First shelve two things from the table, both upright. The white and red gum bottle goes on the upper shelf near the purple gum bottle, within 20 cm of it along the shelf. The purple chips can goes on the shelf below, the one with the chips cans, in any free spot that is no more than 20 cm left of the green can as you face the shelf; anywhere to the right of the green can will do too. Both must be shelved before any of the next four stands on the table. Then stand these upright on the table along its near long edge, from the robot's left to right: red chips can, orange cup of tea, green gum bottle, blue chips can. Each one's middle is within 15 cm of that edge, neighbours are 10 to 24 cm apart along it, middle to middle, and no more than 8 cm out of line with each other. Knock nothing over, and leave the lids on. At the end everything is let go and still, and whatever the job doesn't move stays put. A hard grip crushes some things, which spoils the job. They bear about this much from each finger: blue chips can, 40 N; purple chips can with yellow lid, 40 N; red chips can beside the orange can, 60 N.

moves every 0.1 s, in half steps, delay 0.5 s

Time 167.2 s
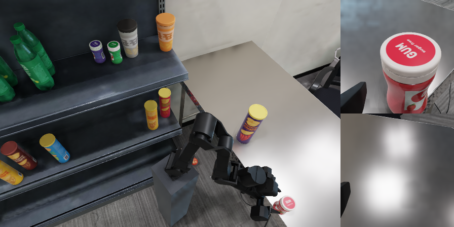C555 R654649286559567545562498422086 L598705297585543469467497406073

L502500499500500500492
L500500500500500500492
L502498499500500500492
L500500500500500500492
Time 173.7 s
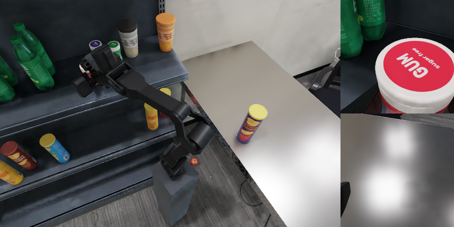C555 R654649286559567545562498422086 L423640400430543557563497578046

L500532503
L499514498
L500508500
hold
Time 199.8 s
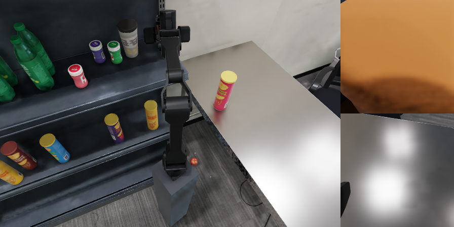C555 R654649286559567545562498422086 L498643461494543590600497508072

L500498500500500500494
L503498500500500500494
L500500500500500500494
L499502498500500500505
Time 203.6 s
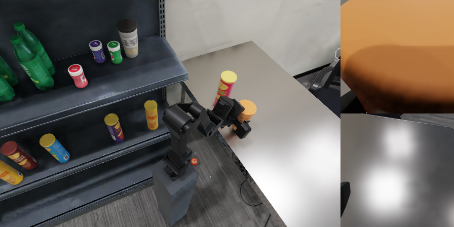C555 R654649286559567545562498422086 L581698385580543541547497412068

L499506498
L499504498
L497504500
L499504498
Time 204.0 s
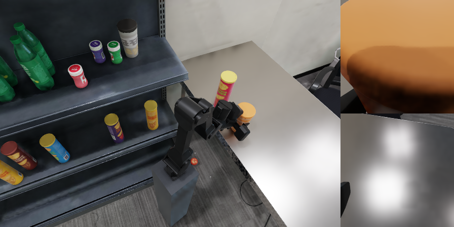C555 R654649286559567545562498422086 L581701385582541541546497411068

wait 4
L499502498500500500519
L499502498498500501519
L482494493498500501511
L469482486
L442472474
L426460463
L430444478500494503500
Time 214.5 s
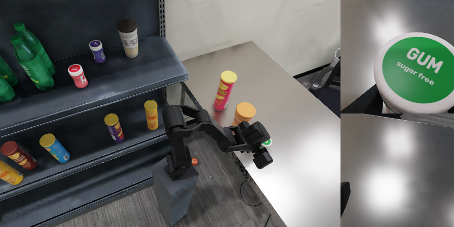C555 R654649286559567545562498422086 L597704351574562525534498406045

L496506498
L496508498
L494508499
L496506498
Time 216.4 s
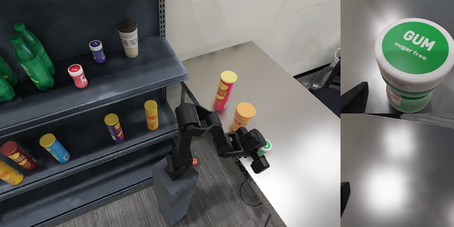C555 R654649286559567545562498422086 L591705349575562526534498406070

L391446578502454496500
L390456587502448496500
L385468583502442499508
L381472578503438498508
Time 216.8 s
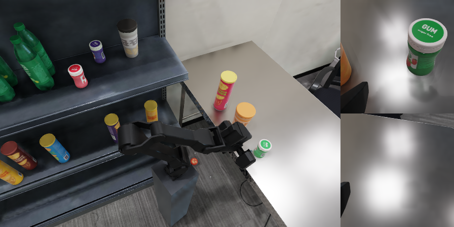C555 R654649286559567545562498422086 L570690352572561533543498410070

L372478563503434498512
L365478551503432498506
L360480534503430500500
L357482524503430500500
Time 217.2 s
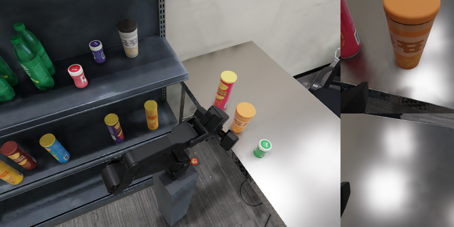C555 R654649286559567545562498422086 L548681368557559557572498431074

L356490520504428499500
L356500520507426500500
L358512518508430501500
L355520518507432502500
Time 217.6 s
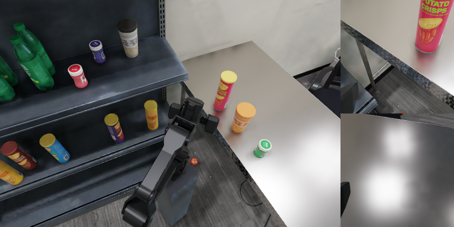C555 R654649286559567545562498422086 L523676379525556579596498472085

L354522504507436502500
L357520491508440504500
L356522470506440505500
L362522457506444505500
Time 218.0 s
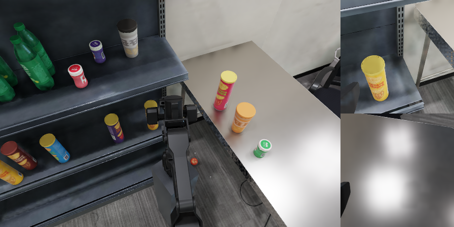C555 R654649286559567545562498422086 L496676384482553583597498522085

L367520438506444505500
L375520429504446505500
L389518421504452505500
L400518415504454505500
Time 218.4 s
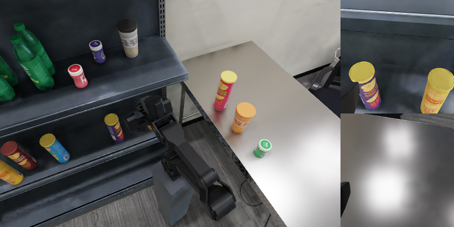C555 R654649286559567545562498422086 L468681385448550570580498560085

L430510432504466505500
L456506453502478503500
L480504477500490500500
L493502490
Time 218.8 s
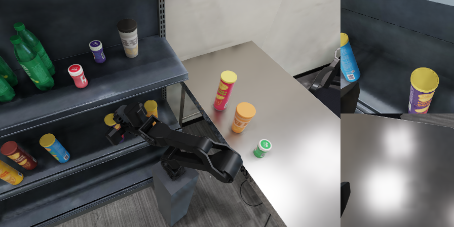C555 R654649286559567545562498422086 L442686372425547546551498586085

hold
hold
hold
hold
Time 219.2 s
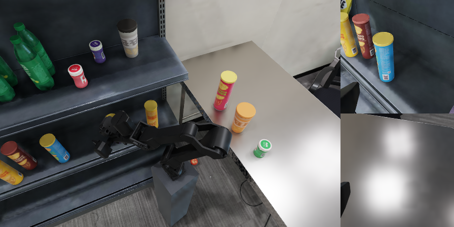C555 R654649286559567545562498422086 L432688362417545533536498593085

L484512505
L469526509
L438546515499498498500
L416564519499496498500
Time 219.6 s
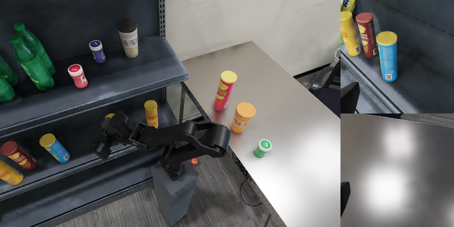C555 R654649286559567545562498422086 L431688362417545533535498593085

L399578519499494498500
L392586517499494496500
L388586518499494496500
L388588515499494496500
L395582515
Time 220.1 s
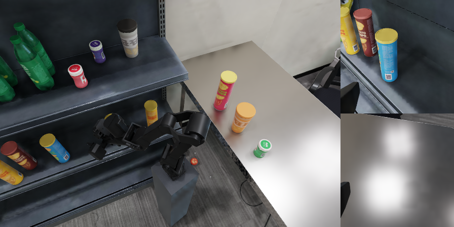C555 R654649286559567545562498422086 L421697365418547532535498594085

L400578511498496497500
L426558506
L448540505499498498500
L477518503
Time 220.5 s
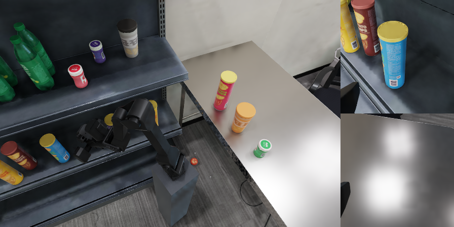C555 R654649286559567545562498422086 L399715369418550528531497595085

L491504502
hold
hold
hold
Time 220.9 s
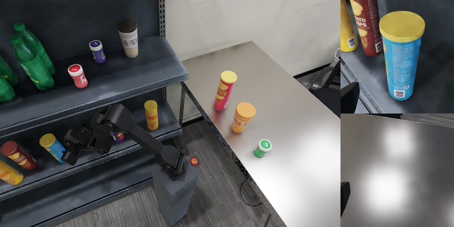C555 R654649286559567545562498422086 L384728370418552526529498596085

hold
L482506506
L466510511
L441518518
L426526522
L420534524
L423538524
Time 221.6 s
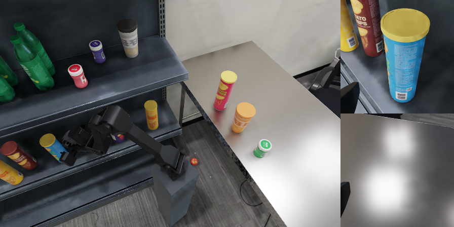C555 R654649286559567545562498422086 L381729371418552526529498596085

L435534520
L447528516
L459522512
L466518508
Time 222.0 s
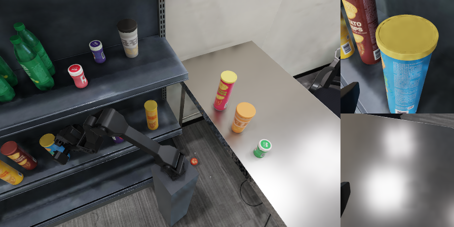C555 R654649286559567545562498422086 L368734375418552526529498596085

L481508505502500499495
L493502500502498499495
L500500500500500500491
L500500500500500500491
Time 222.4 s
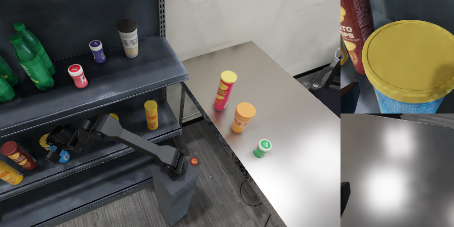C555 R654649286559567545562498422086 L358740378419552526529498596085

L499500498500500500491
L500500500500500500491
L500500497500500500491
L502502499500500500491
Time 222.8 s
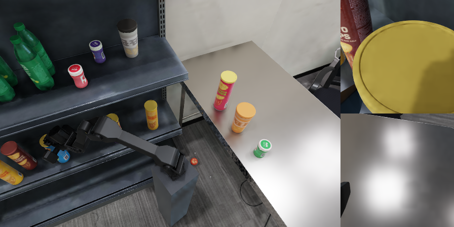C555 R654649286559567545562498422086 L355742379419552526528497596076

L501500502500500500495
L499500498500500500495
L500502500500500500495
L500500500500500500506
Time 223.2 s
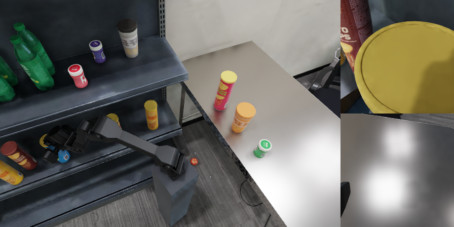C555 R654649286559567545562498422086 L355742379419552526528497596063

hold
hold
hold
hold
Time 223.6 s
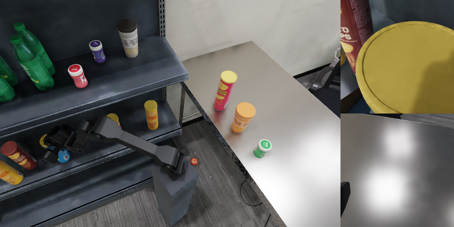C555 R654649286559567545562498422086 L355742379419552526528497596062

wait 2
L502480499
L504464499
L523454487
L541452478500498503500
L575456460500496500500
L597454449500496500500
L611448445500494500500
L616446444501494502500
L618446447
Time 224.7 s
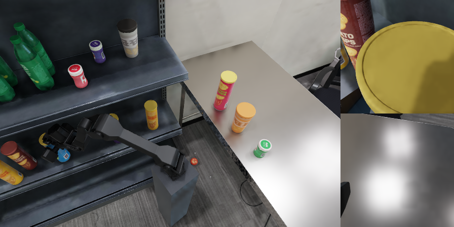C555 R654649286559567545562498422086 L358736377419553525528497596062

L619448449498496501500
L621444470498500501500
L624440488500504500500
L621434513501512502500
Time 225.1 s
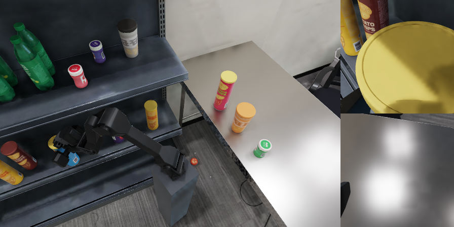C555 R654649286559567545562498422086 L381725366418553522525497597062

L618432526501516502500
L614430541500522500500
L611426546500526500500
L611424543500528500500
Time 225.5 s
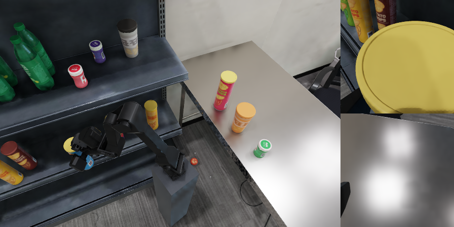C555 R654649286559567545562498422086 L405713360418552522524498597062

L614424536500528500500
L615424525500528500500
L615420518501530502500
L617424521503536500500
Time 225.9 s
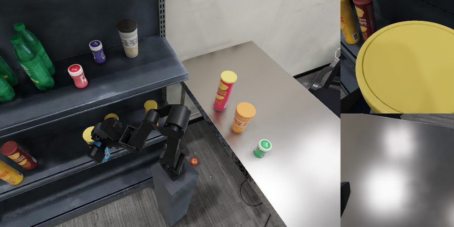C555 R654649286559567545562498422086 L428698366421552534538498592062

L621428526502542499500
L623442539500554500500
L626454552501564502500
L629474557501568502500
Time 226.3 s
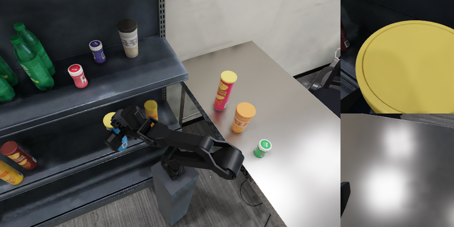C555 R654649286559567545562498422086 L451683371430552549556498583062

L631482559503572500500
L634488543500572500500
L636488529500572500500
L643488512503574500500
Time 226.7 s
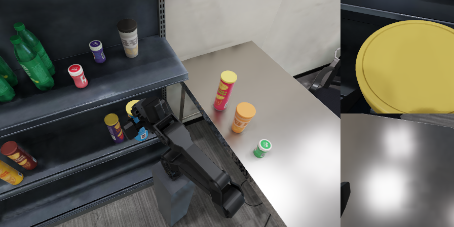C555 R654649286559567545562498422086 L473673376448552567578497562062

L640490496502572499500
L642490474502572499500
L635490459502572499500
L629490441500572500500
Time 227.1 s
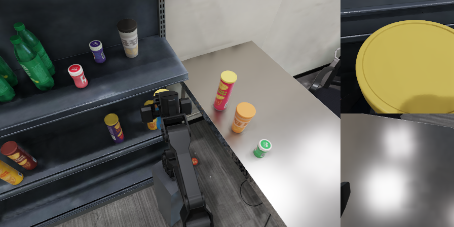C555 R654649286559567545562498422086 L502668385492551586599497510062

L623490431500572500500
L622488419502572499500
L614490412500570500500
L610490403499568498500
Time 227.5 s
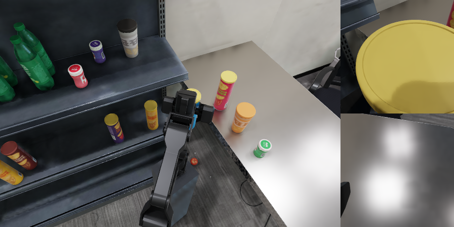C555 R654649286559567545562498422086 L525667381530550581594497467062

L603488401500566497500
L596492391500562497500
L589492386502558499500
L592496387500552500500
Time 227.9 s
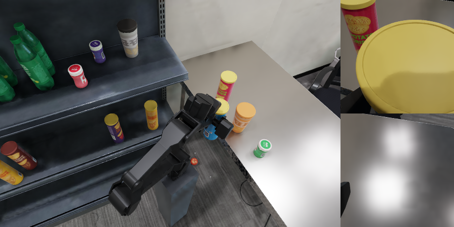C555 R654649286559567545562498422086 L548666366565550556566498425062

L594494395500546500500
L607500413499536498500
L618506427499526498500
L624510445500516497500
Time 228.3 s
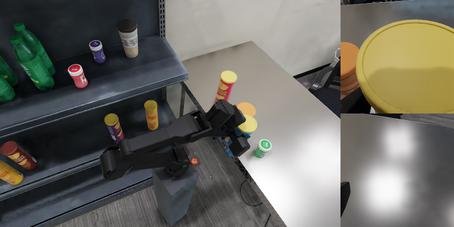C555 R654649286559567545562498422086 L569666343584552517522497402062

L627510455500510497500
L602518469500506500500
L575528476500506500500
L541540484
